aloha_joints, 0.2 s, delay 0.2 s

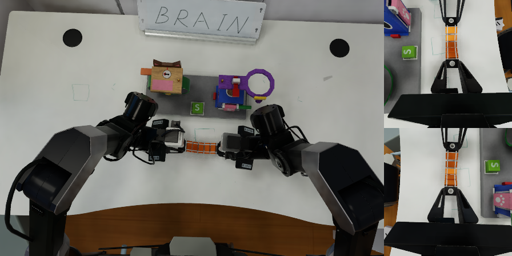R joints 27 123 -49 -15 35 -52, 296 -68 47, 3 69 -72, 100 -6 -1, 29. L joints -27 127 -58 -6 -38 58, 303 52 46, -5 -71 -71, -100 5 1, 30. Camera 195 14 951, 17 1 -99, 3 -100 0
[-0.475, 2.217, -1.007, -0.110, -0.659, 1.015, 0.30, 0.472, 2.140, -0.851, -0.261, 0.610, -0.908, 0.30]

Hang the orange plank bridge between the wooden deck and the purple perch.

[-0.474, 2.209, -0.999, -0.121, -0.654, 1.017, 0.00, 0.471, 2.134, -0.851, -0.266, 0.609, -0.912, 0.00]
